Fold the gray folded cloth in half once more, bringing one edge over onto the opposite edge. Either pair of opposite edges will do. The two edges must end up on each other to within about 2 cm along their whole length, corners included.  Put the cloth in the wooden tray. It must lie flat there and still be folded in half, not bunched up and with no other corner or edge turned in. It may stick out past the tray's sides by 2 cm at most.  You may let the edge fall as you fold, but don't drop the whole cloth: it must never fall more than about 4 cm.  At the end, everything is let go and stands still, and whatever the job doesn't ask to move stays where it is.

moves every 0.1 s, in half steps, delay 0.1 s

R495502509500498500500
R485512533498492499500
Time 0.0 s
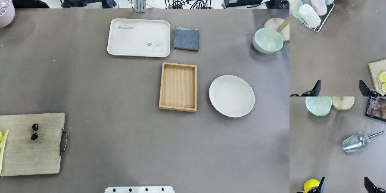C570 R695646323504599509596494526088 L287636308499600510598502481088

R467524571497480496500
R440540617496468495500
R404554662496454495500
R361570700494442494500
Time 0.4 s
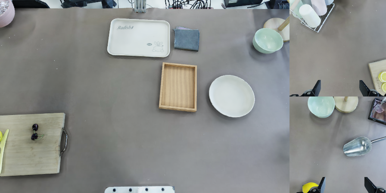C570 R691649332504600508594493534088 L287636308499600510598502481088

R380558665496452495500
R340566685494444494500
R295576697493436496500
R328562657495448497500
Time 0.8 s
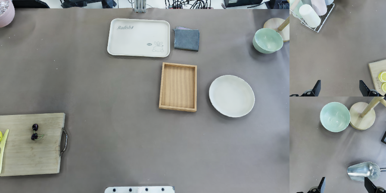C570 R674657354505600507584492554088 L287636308499600510598502481088

R274570672495438497500
R325552624496454498500
R269560635494444499500
R317546600496458500500
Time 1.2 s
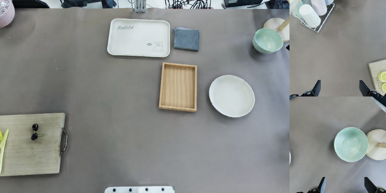C570 R651665373505600505569493572088 L287636308499600510598502481088

R255556612494446499500
R306542583496458500500
R243550587496448500500
R299536563497460501500
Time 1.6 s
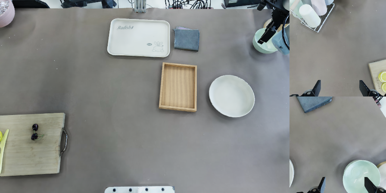C570 R625671385504600504553495584088 L287636308499600510598502481088

R241542561495450502500
R298530542496460503500
R247534537495452502500
R212532525495448504500
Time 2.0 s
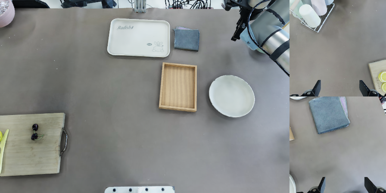C570 R598676392503600502537497593088 L287636308499600510598502481088

R262526518496456503500
R248522506496456503500
R259518496496458503500
R278514488496462503500
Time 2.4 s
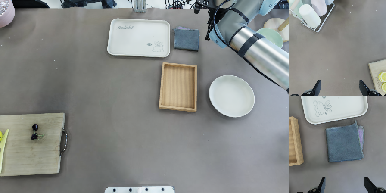C570 R568679394502600501519499598088 L287636308499600510598502481088

R319508487498468504500
R375504488498478504500
R423502491499486502500
R457500495499492502500
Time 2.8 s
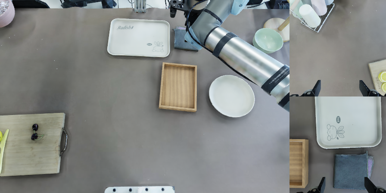C570 R548680393500600500507500600088 L287636308499600510598502481088

R477500497
R487500500
R491500500
R493498501
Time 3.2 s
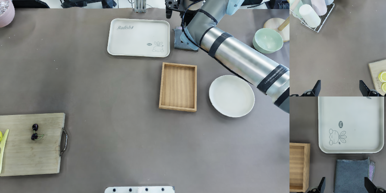C570 R546680392500600500505500600088 L287636308499600510598502481088

R494498499
R494498499
R496498500
R496498500
R496498500
R496498500
R496498500
R496498500
R496498500
R496498500
R496500500
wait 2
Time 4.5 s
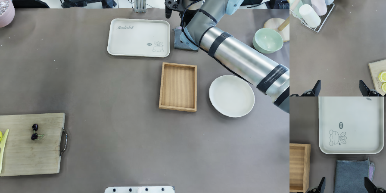C570 R545680392500600500505500600088 L287636308499600510598502481088

hold
hold
hold
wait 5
R503500499503500499460
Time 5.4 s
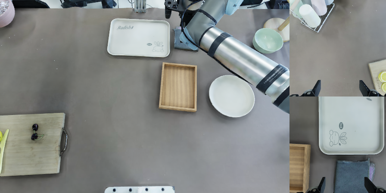C570 R545680392500600500505500600088 L287636308499600510598502481088

R503502499504500500460
R504504497505502498460
R506506497507502499490
R506508497507502499460
